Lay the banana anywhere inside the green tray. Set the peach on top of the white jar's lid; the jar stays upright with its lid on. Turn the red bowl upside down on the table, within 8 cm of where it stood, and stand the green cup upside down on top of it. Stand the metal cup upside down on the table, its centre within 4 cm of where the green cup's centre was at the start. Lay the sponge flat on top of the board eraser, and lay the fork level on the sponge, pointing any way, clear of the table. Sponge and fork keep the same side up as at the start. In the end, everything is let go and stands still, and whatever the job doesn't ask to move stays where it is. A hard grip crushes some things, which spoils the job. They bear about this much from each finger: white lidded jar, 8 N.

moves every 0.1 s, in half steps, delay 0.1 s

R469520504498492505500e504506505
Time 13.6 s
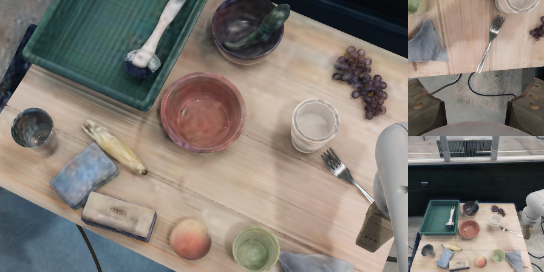C571 R572722301506599509453511412154e543622211

R384568508495470518500e515524513
R283614503494444534500e528546522
R219626480494430545500e534562526
R209606451495428546500e532564527
R253570435499438540500e526558523
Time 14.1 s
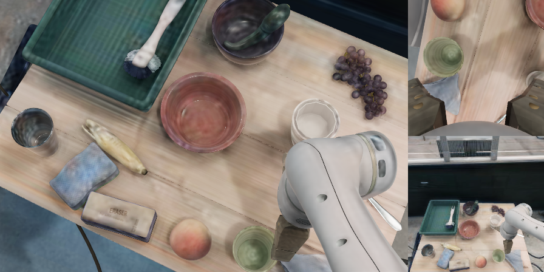C571 R519745298476597501498500400154e547630215

R343536448499460527500e517538512
R435512475499484512500e509518505
R485502496
hold
hold
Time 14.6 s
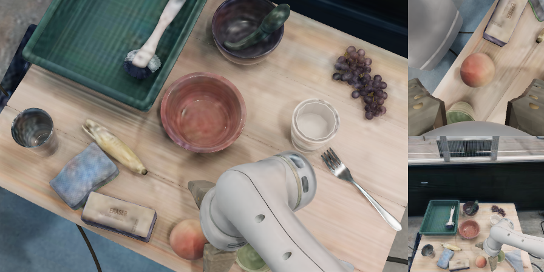C571 R499750291465593495515501401154e550636218

hold
R500500500500500500462
R500500500500500500462
R500500500500500500476
R500500500500500500495
hold
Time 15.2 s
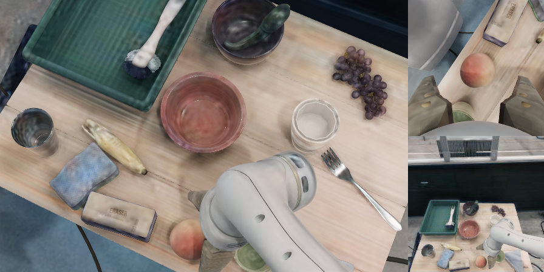C571 R499750291465593495515501401117e550637218

hold
hold
R497516499500500500481
R496530500500500500481
R490552498500500500490
R484568499
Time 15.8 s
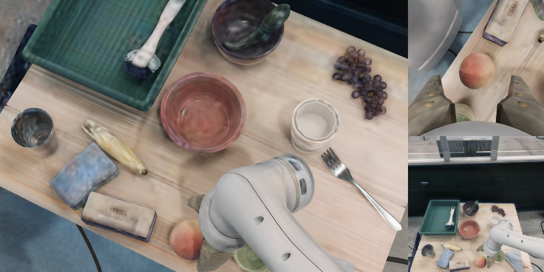C571 R499755291465594496515501401099e552639220

R485556496
R482550495
R483554497
R484542494
R489524496
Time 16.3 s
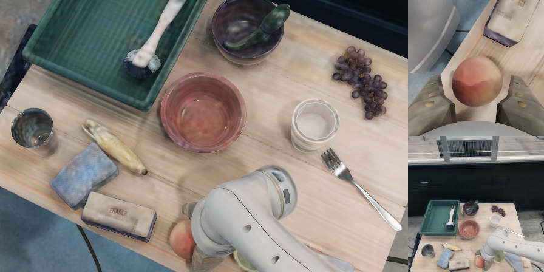C571 R495768291465593495515501401099e555646225

R496510500500500500460
R497506499500500500460
R499504498500500500460
R499502498500500500460
R499502498500500500460
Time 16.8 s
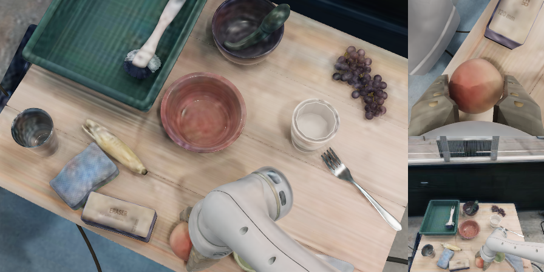C571 R494769291465593496515501401079e555647226

R499502498500500500460
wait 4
R499496498
R499490498
R500472500
R503456501
R504444503
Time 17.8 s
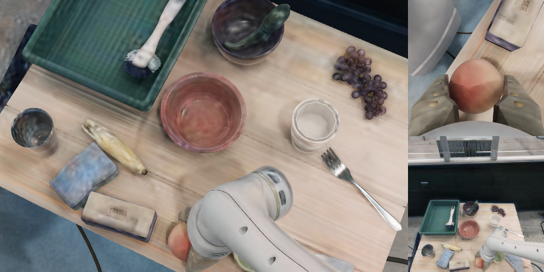C571 R494765290464593495515501401079e554645225

R504438503
R504448503
R504464503
R504480503
R502490504
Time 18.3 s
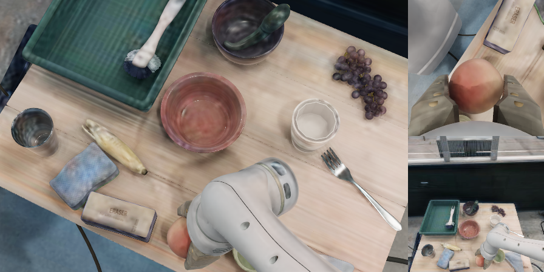C571 R494755290465593496515501401079e551639221

R501496502
hold
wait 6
R509490509499504498490
R518480516499508498490
R539462535501516497490
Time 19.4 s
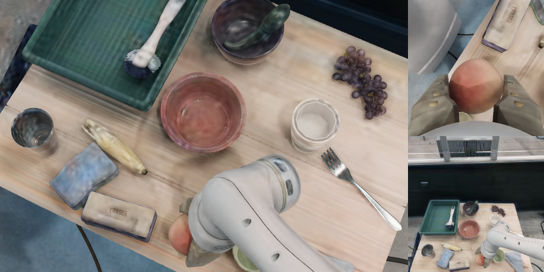C571 R496752292465594496512501401079e551637220

R556450549501524497490
R560454551501524497490
R553464546499522498490
R550470545499522498490
R529482528501512497490
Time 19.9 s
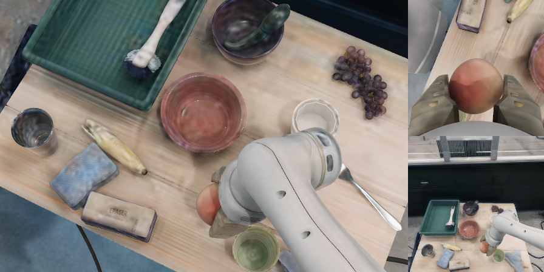C571 R509742304466594503492500400079e549634219

R529484528499512498490
R540480539499518498490
R552476549502522499490
R531486528500512500490
R531488528500514500490
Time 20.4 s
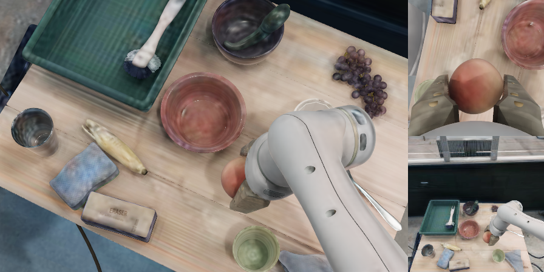C571 R518737313468594508479501402079e549633221

R541486540500520500490
R552482549500522500490
R529492528500512500490
R530494530500512500490
R544492541500520500490
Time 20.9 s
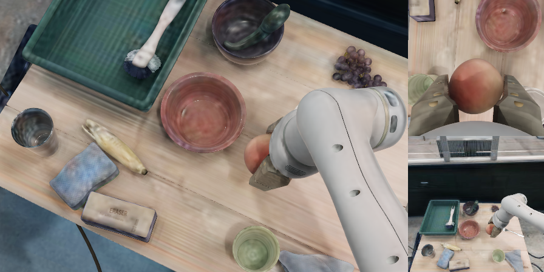C571 R528733322470594513464501407079e549634225

R552492549500524500490
R529498528498512501490
R530500530499512503490
R542500542501520502490
R553500550501524502490
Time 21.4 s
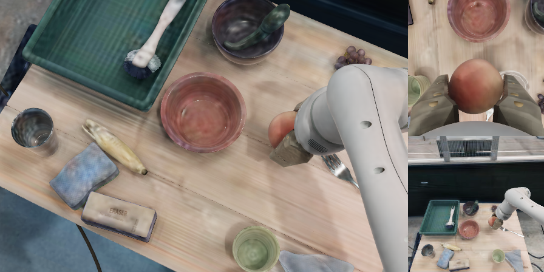C571 R539730332472594518448501415079e550636230

R531502532500512500490
R530512530501512502490
R544518541501520502490
R539518535501516502490
R519528522500508500490
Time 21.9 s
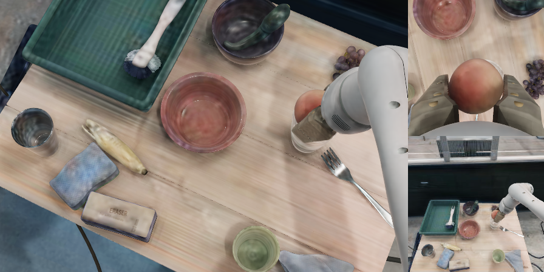C571 R549732341474594523436501423079e552640235

R511540515500506500490
R506544508
R502538504
R500526500500500500519
R497518499498500501519
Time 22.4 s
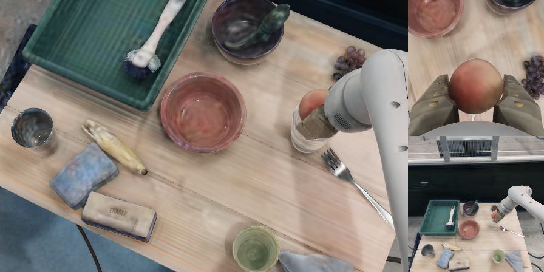C571 R551739343474593524434501425081e553644238

R500510500500500500516
R500508500
R504494498
R506482495
R509450491
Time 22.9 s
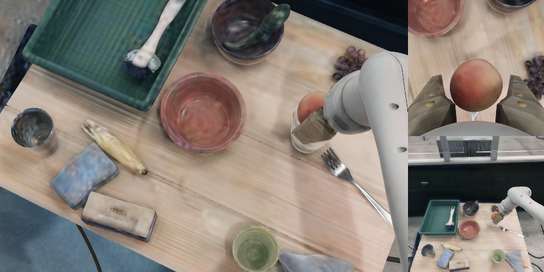C571 R551738343474593524434501425096e553643237

R511426490
R511410495500500500488
R508408498500500500488
R504430503501500497493
R500452504
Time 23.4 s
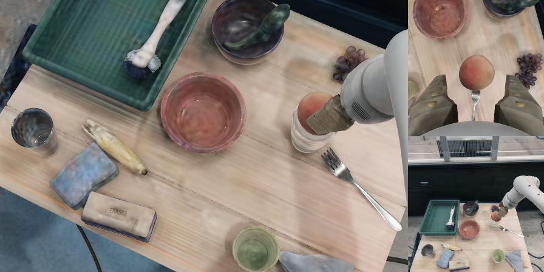C571 R553719341474594524434501425085e550636235

R496478502
R499492503
hold
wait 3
R467512509498488501500e498504514
R381540525496458497500e493510550
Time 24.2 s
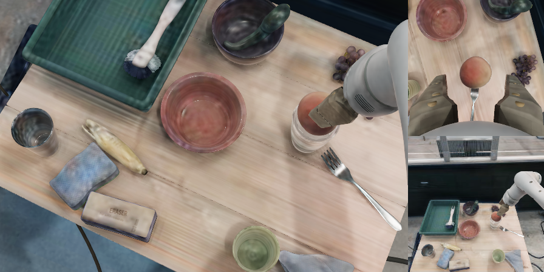C571 R552716341474594523436501423085e548635238

R272574537494420496500e481518595
R186592524493388494500e465524636
R291558508496426497500e475518592
R285552480498420496500e463518595
R245566443501390493500e446522616
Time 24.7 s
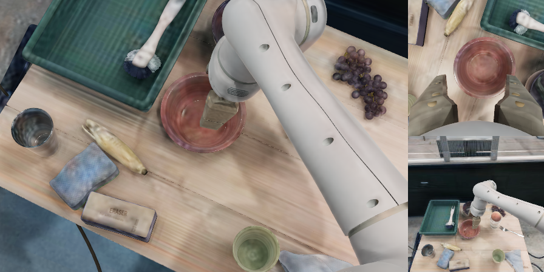C571 R498733343472596499502500400085e542639259

R295544455500420500500e456518594
R339536441500430500500e454514577
R351538427504422498500e452514576
R364526436503436501500e455514568
R447512472502474499500e480506527
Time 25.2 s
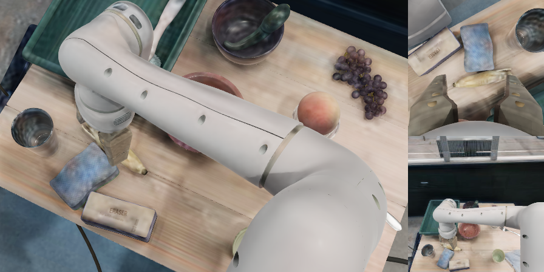C571 R452742327479596482567501426085e532642278

R490504494
hold
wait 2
R500516500
R500530500
R497554499
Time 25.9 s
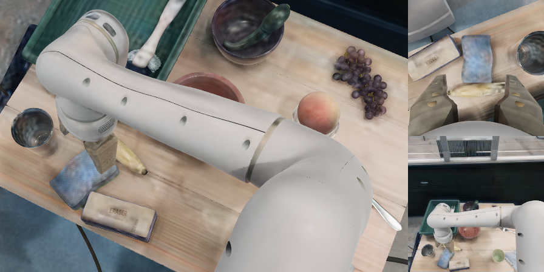C571 R451745326480596482569501428085e530644281

R497570499
R498564496
R497562495
R496568495
R495558494
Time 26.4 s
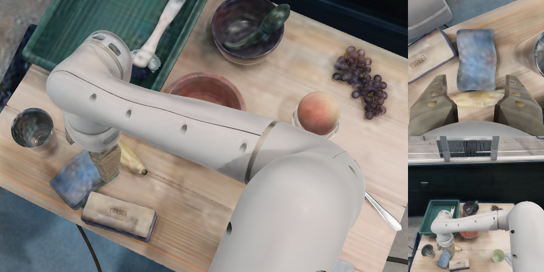C571 R450761326480597483569501428085e531651286

R494548492
R491546491
R494538492498500501460
R496522495498500501460
R497510499500500500460
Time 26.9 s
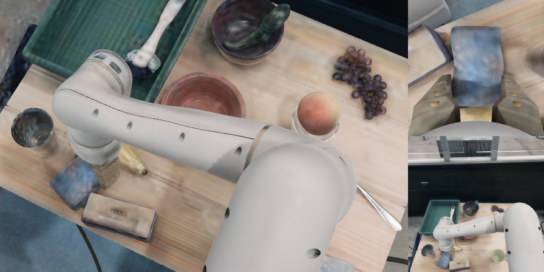C571 R449770324480596482569500428063e530657289

R498506501500500500460
R498502501500500500460
R500502500500500500460
R500496500
R500490500
R500472500
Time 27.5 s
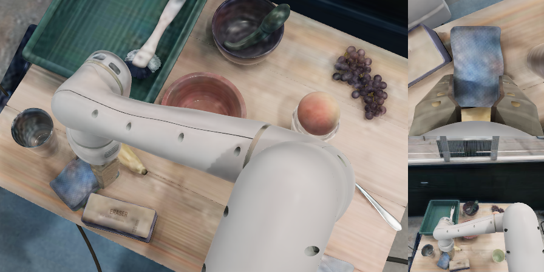C571 R449770324480596482569500428063e530657289

R500456500
R501444502
R502438504
R502450504
R502462504
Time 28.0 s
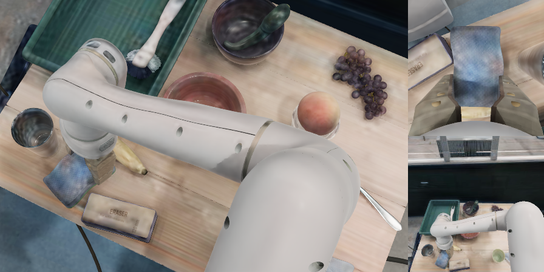C571 R449759324481596481570500428063e530651287

R503480501
R502492504
R503498501
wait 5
R505494496500506500490
R506492490500512500490
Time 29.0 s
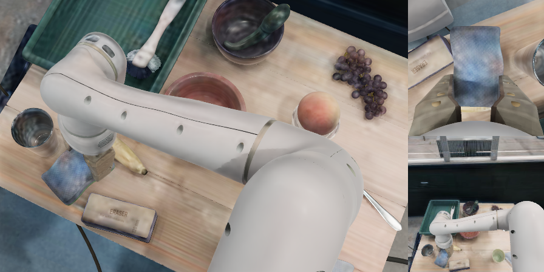C571 R449756324480596482568500427063e531648283

R514486482502524499490
R519480475504532498490
R526478470503536496490
R527480468501538497490
R527482468502538499490
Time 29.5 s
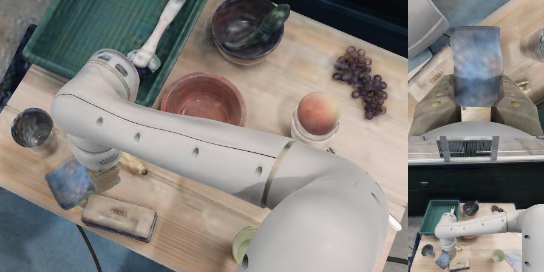C571 R454752318478597489545500411063e536643273

R529484468504540498490
R529488467502540499490
R529490468503538501490
R529494468503538501490
R529496468503538501490
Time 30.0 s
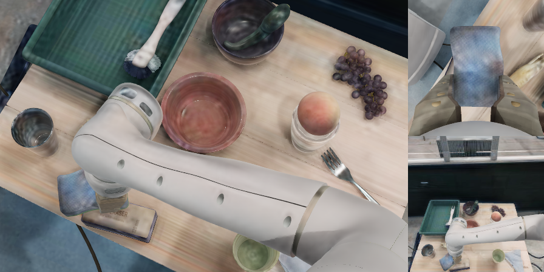C571 R460749310476597498510501401063e541637257

R527500468501540502490
R529502467501540502490
R526508470501534502490
R525514473502532504490
R516528482501522502490
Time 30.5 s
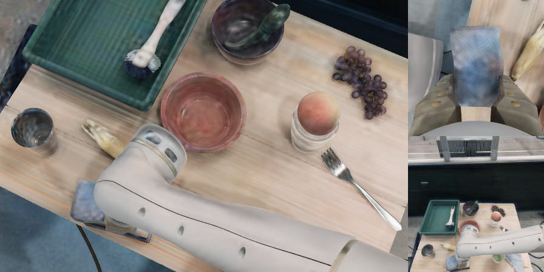C571 R466751302474596507476501403063e544634244

R510540489501512502490
R502542495
R500538496
R497524499498500501522
R495514498498500501522
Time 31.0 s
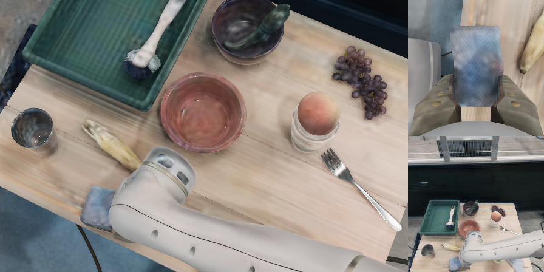C571 R468759301474596508471501404066e546637243

R496508500500500500518
R498504501
R500492500
R504480498
R509456500
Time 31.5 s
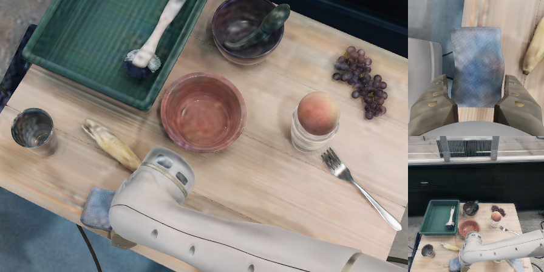C571 R468758300474596508471500404083e546636243

R513440499
R510446502502500499468
R508460503502500499468
R504478503500502500481
R501492502
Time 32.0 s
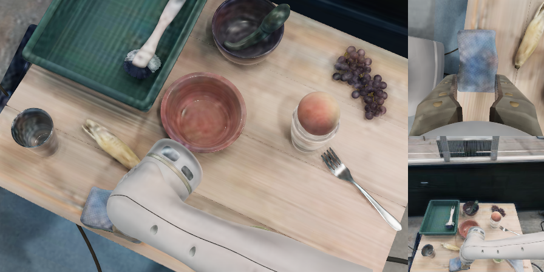C571 R470747300474596508471501404053e544631236

hold
hold
hold
R495498518503504501500e501502511
R486494560504518503500e496506539
R472490608504532505500e491514575
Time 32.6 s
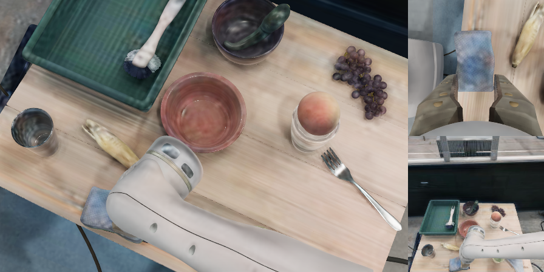C571 R469746305475596511464501407053e543631240

R457488638506540508500e485520600
R447486642505542511500e480520602
R451490621504536509500e476518591
R464494579503522505500e483512563
R481500531502506504500e491506528
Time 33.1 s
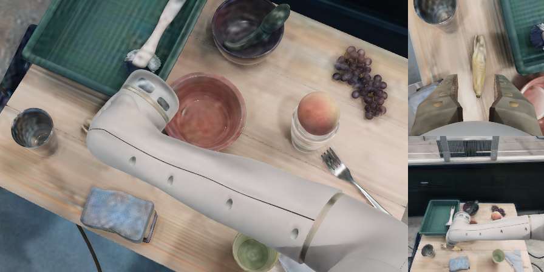C571 R460743336474594523435501424053e539634257

R494504507
R500504500
hold
hold
R498518501
R498532501
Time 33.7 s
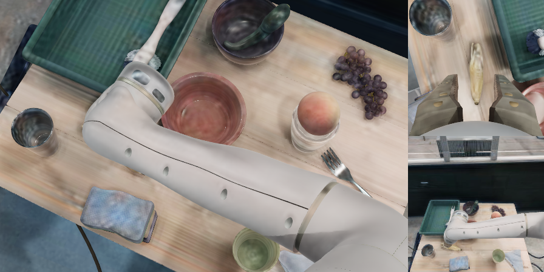C571 R459744337474593524435502424053e539636260

R499554498
R499570498
R498564496
R493564499
R491568504
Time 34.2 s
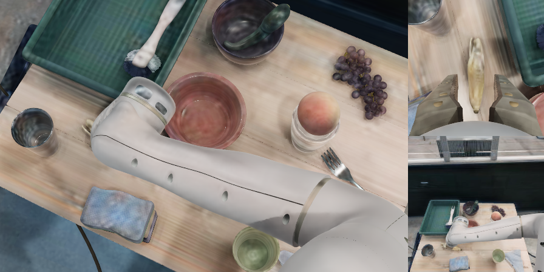C571 R459758338474593525435502424053e540643266

R491558500
R490548502
R488546508
R487536506
R490522502
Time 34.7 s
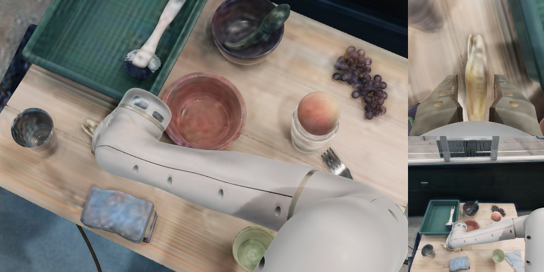C571 R457770338474593524435501424053e540650273

R496508502498500501460
R499504503498500501460
R501502502500500500461
R500502500500500500469
R500500500500500500470
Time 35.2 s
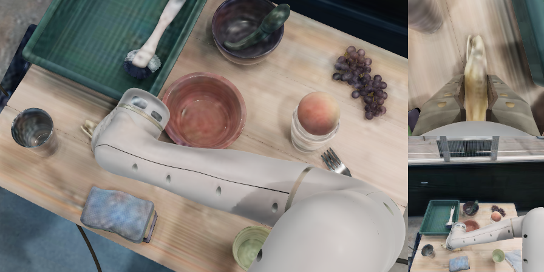C571 R457771339473593523436501424030e540651275

R500500500500500500470
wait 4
R500494500
R500488500
R500470500
R500454500
R502442504
R504438503
